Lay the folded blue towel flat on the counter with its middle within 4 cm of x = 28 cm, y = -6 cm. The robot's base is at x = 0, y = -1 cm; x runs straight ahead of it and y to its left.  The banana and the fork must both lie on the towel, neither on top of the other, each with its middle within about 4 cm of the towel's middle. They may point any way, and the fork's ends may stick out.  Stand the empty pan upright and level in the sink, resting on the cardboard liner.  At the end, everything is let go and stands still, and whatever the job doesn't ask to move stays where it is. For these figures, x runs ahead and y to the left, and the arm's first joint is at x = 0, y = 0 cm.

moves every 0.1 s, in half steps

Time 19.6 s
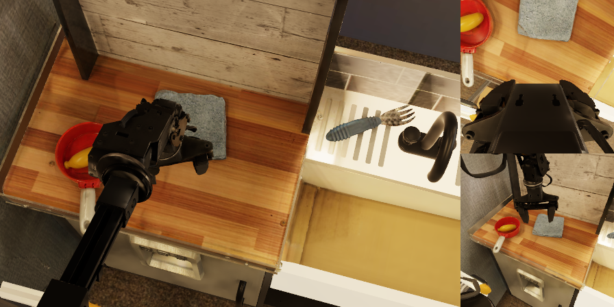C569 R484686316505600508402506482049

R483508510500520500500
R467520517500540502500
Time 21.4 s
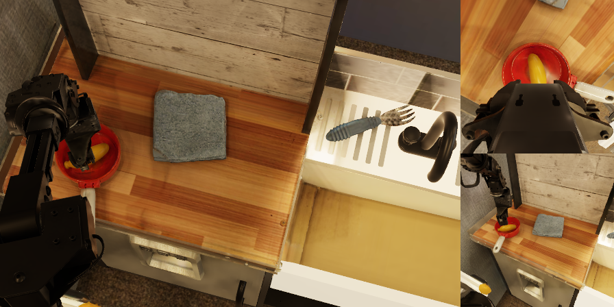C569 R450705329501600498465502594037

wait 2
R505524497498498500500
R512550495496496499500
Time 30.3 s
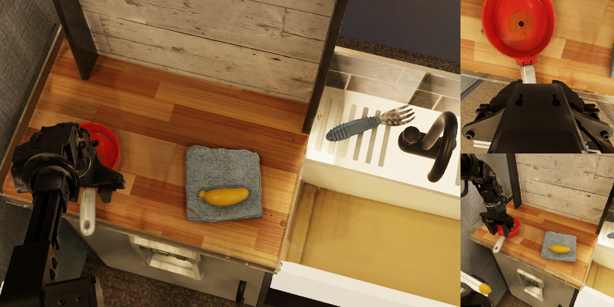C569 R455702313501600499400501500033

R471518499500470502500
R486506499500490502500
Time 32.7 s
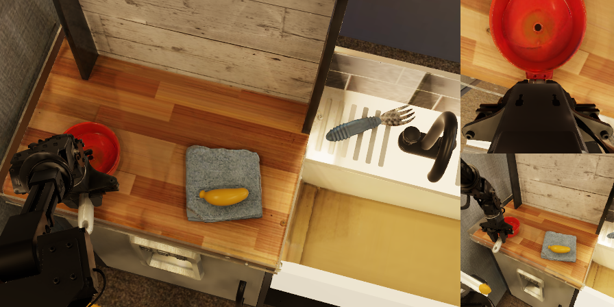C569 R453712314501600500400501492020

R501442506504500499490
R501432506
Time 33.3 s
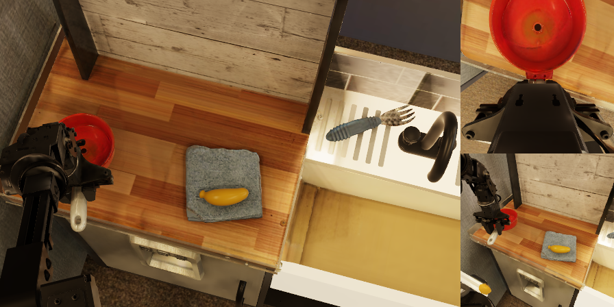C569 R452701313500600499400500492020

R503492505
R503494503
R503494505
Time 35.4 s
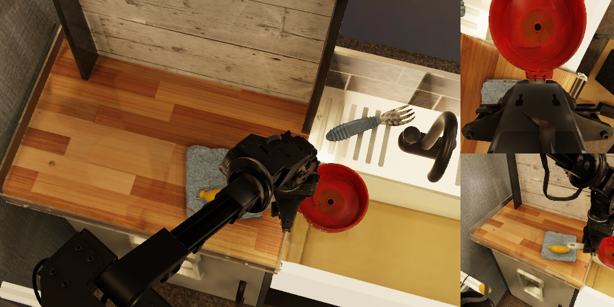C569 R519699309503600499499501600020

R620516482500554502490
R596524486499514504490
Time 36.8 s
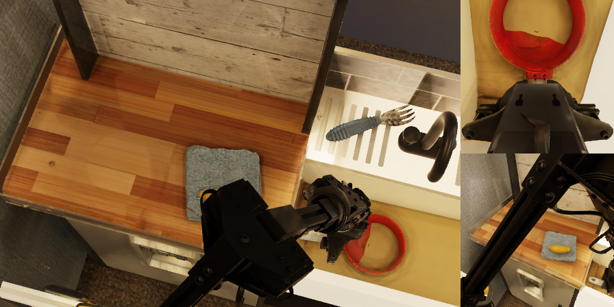C569 R537738307502600498514502599027

R501506496502502500513
R500506498
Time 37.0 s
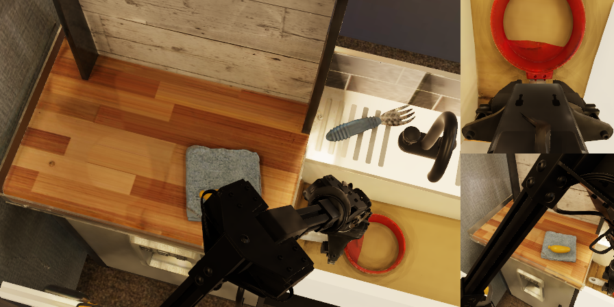C569 R537738307502600498514501599035

R501506496
R499506496
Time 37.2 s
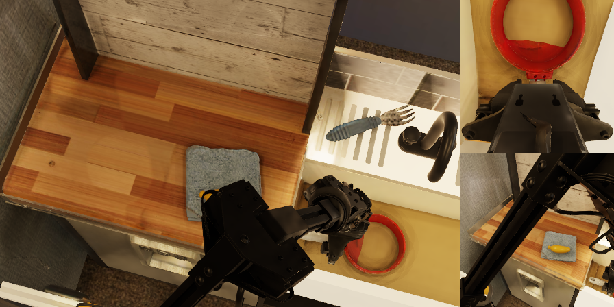C569 R537738307502600499514501599035

R500504498
R499504498
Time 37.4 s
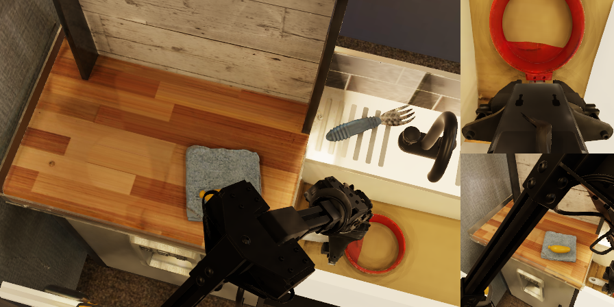C569 R537738307502600499514501599035

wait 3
R497478497
R494454499
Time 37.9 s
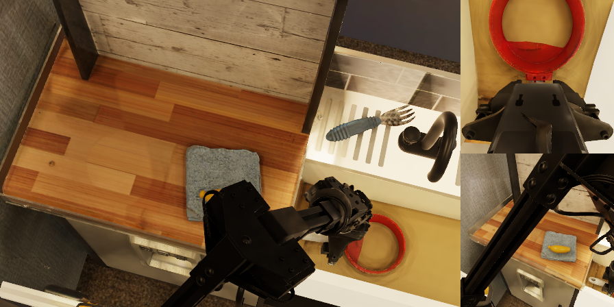C569 R538737307502600499515500599035

R494418501500498502500
R492384506
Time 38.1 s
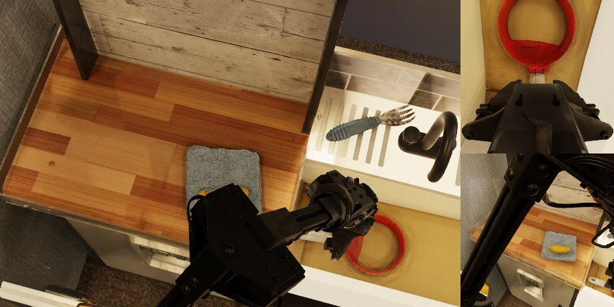C569 R537728307501600499515501599035

R500368510503488497500
R505366514503478495500
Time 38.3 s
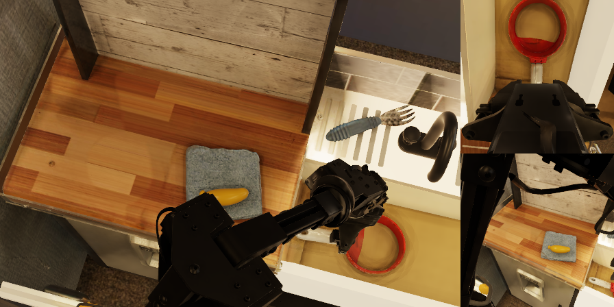C569 R537716307501600499510501599035

R509404539502472499500
R511438564500470502500
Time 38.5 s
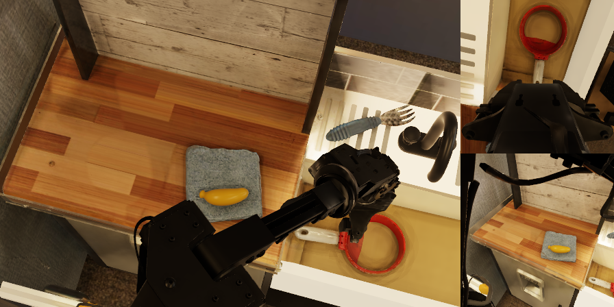C569 R539706310502600499501501600035

R514472602500468502505
R516494627500466502505
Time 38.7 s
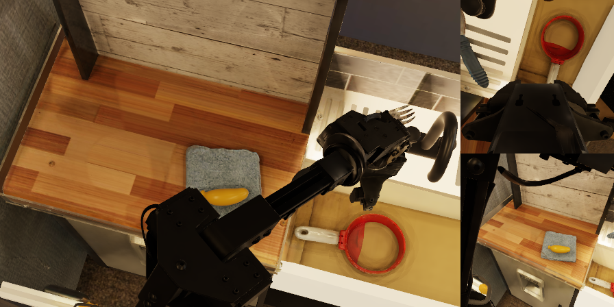C569 R542703320502600500491500600038

R516510629497466503500
R515516623500468502500
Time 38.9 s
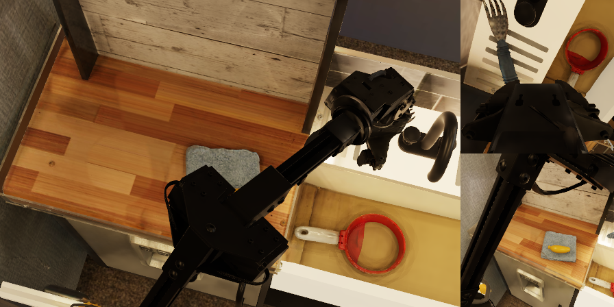C569 R544704333501600500480501598039

R508528586500476502500
R500536549498482501500
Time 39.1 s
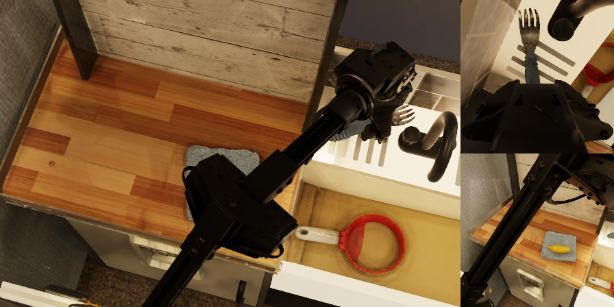C569 R546707341501600500472500596039

R495522521497490503500
R494506507
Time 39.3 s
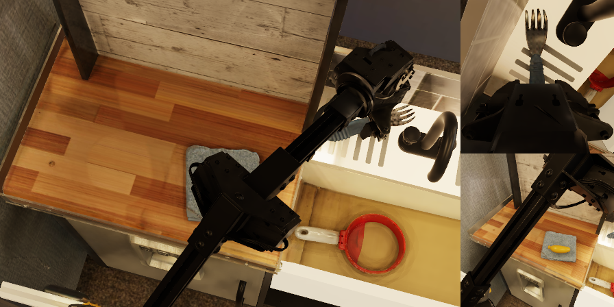C569 R546709342500600499470501595039

R493498504
R493496504
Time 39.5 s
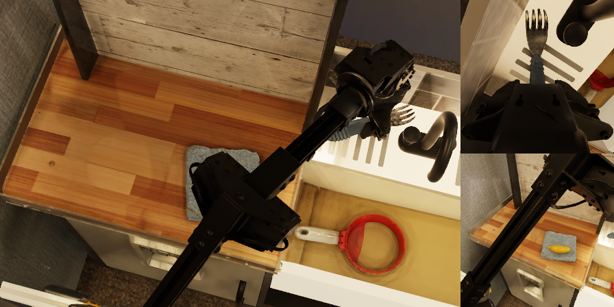C569 R546709342500600499470501595039

R493496504
R493498502
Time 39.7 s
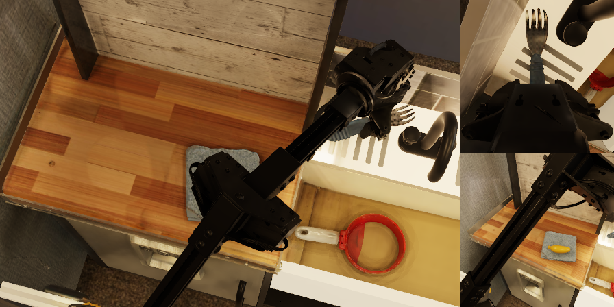C569 R546709342500600499470501595039

R495498503
R495498503
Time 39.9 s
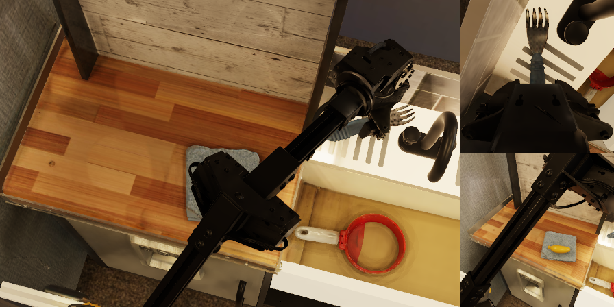C569 R545709342500600499470501595039

hold
hold
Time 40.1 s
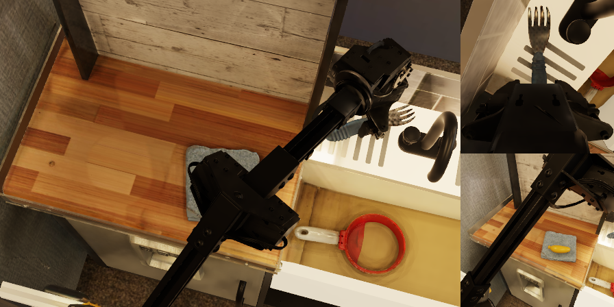C569 R545709342500600499469501595039

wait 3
R500524502
R499546506500502498500
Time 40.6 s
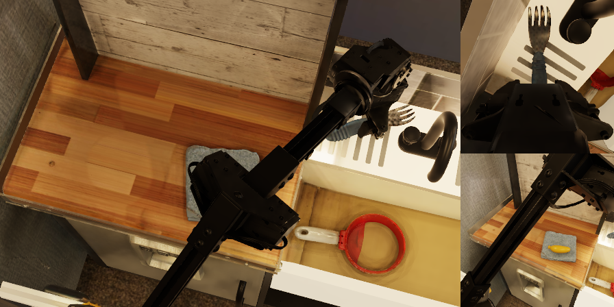C569 R545710343500600499469501595039

R499552504
R498548501
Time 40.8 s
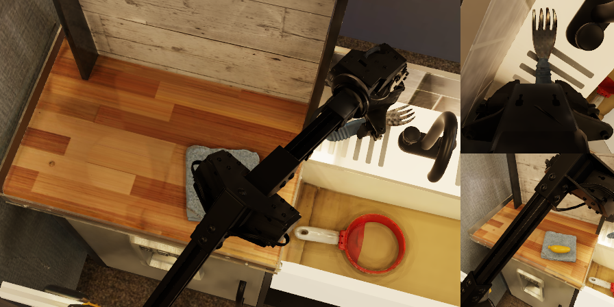C569 R545714344501600500469500595039

R499532498
R499522496
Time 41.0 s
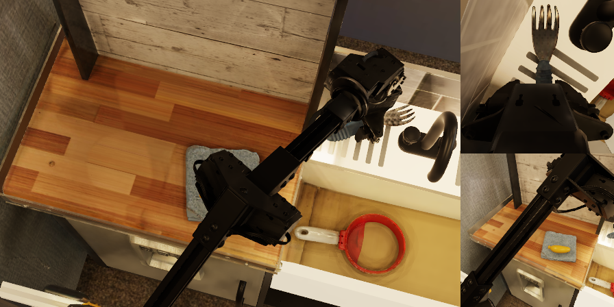C569 R545716344501600500469500595039

R500514498500500500461
R500510498500500500461
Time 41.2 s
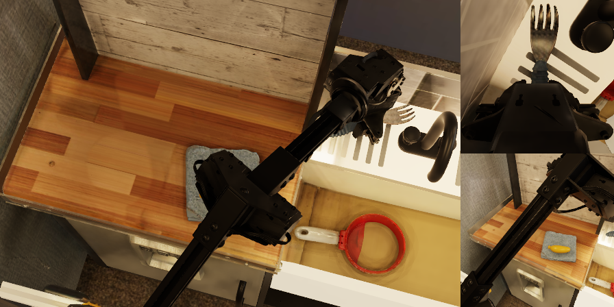C569 R545717344501600500469500595023

R500508498500500500475
R500508498500500500481
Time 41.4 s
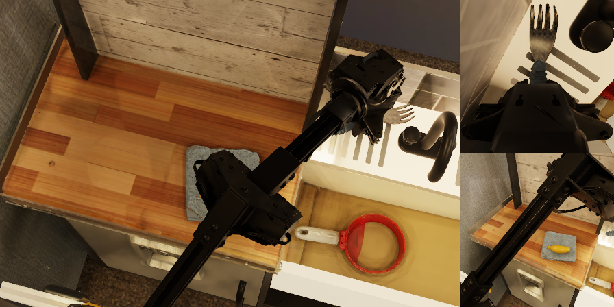C569 R545717344501600500469500595020

R500508498500500500481
R500508498500502500481
R501470502500502498490
R503434505503500497490
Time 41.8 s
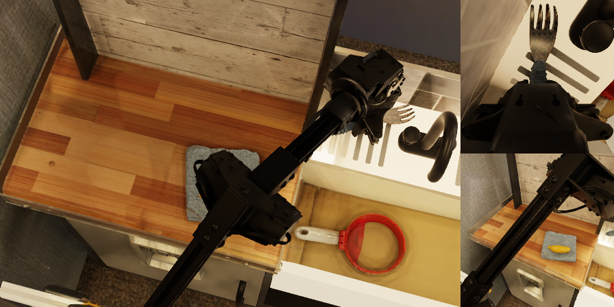C569 R545716343500600499469501595020

R503422503
R501420502
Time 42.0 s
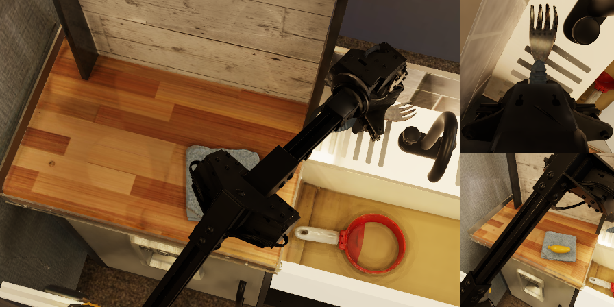C569 R545710343499600499469501595020

R503446503
R503474505
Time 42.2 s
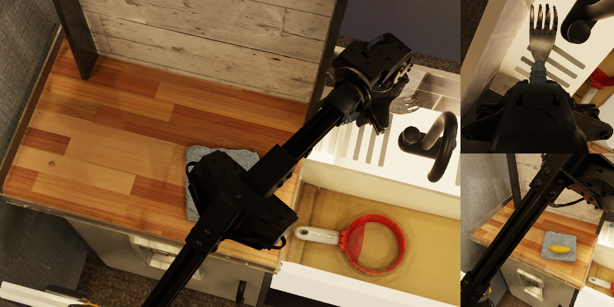C569 R545707343500600500469500595020

R500490502
R500490502
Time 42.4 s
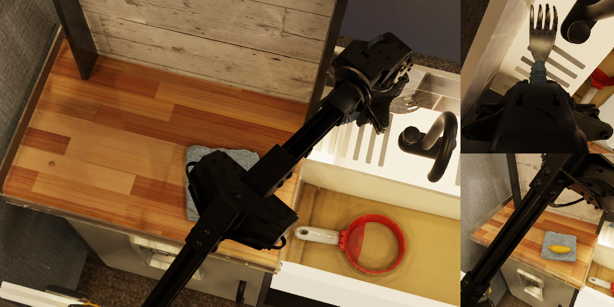C569 R545706343500600500469500595020

R500490502
R500490502
R500492500
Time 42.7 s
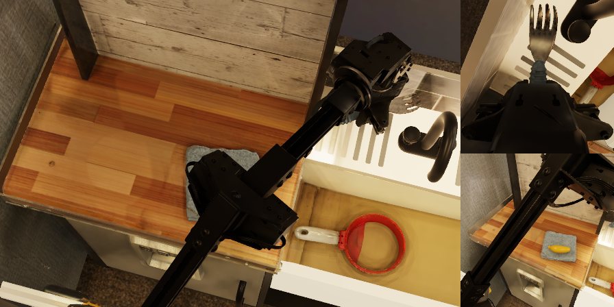C569 R545706343500600499469501595020

R502492500
R502494500
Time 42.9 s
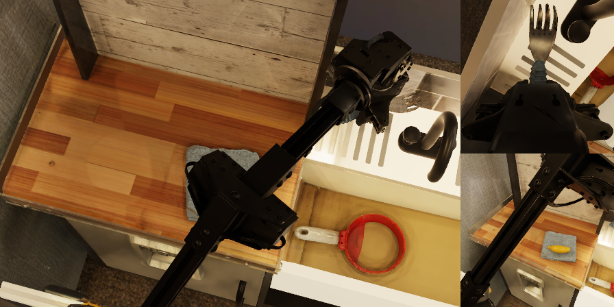C569 R545706343500600500469500595020

hold
hold
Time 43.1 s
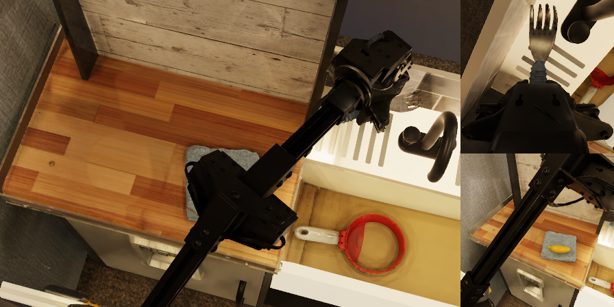C569 R545706343500600500469500595020

hold
R498504473
R496508448
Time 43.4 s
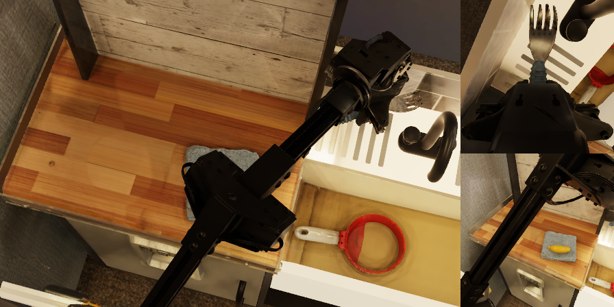C569 R544705342501600501468500595020

R479502410
R467502383
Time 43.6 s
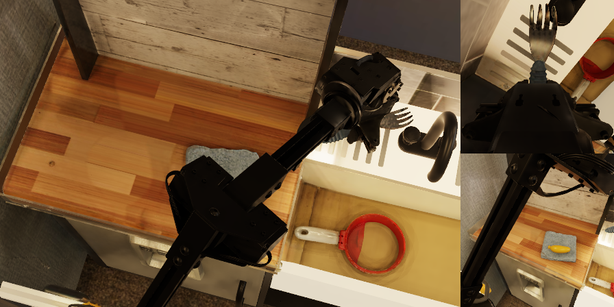C569 R540706333501600500467500594020

R432498399498512501490
R398496430498520500490
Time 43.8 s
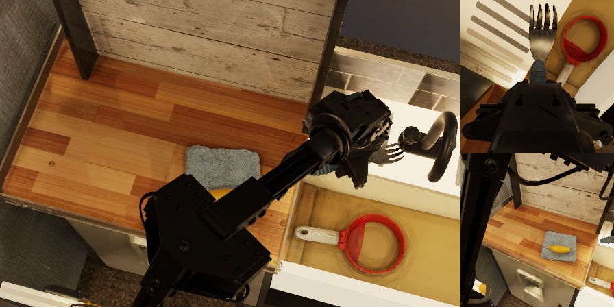C569 R534705323500600500474500597020

R370500476498522500490
R357500512500520498490
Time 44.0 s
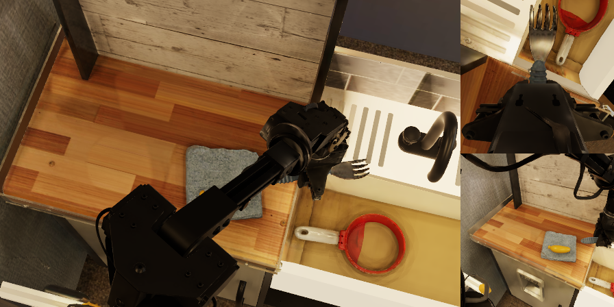C569 R521705322500600500485500599020

R357502529500518498490
R362504526500516500490
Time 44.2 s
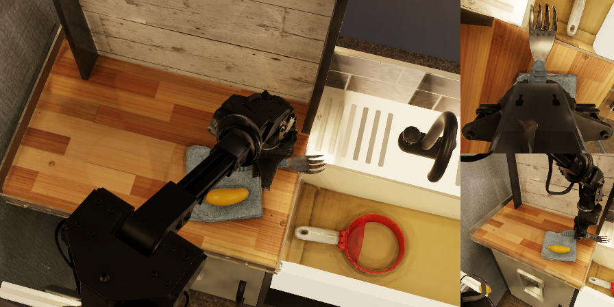C569 R507705325500600500494500600020

R404528516498510501490
R441552506496504501490
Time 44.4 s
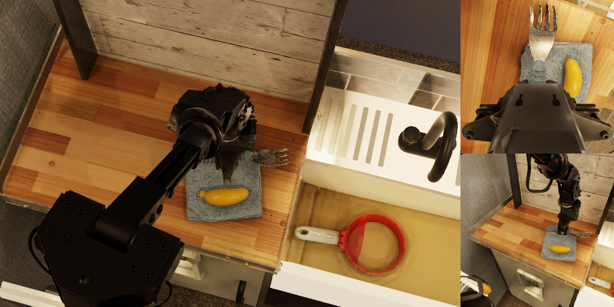C569 R498707327501600501496499600020

R474554498
R490550491
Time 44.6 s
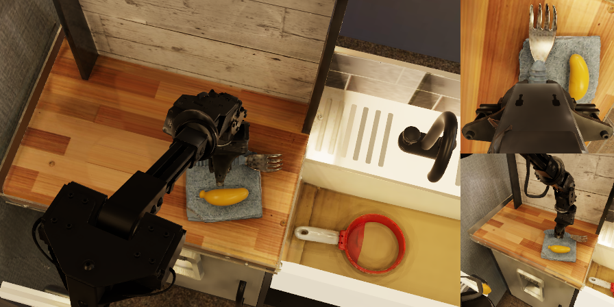C569 R497711327501600501498499600020

R497534495
R497524495
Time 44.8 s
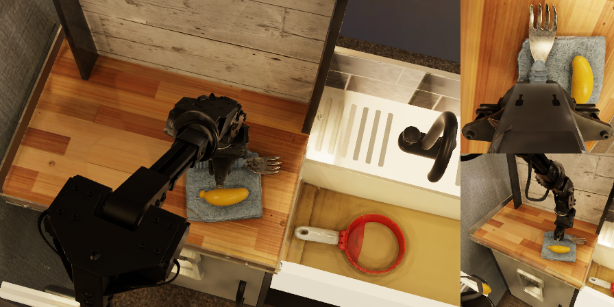C569 R497713327501600500497500600020

R497516495500500502514
R498512493498498501511
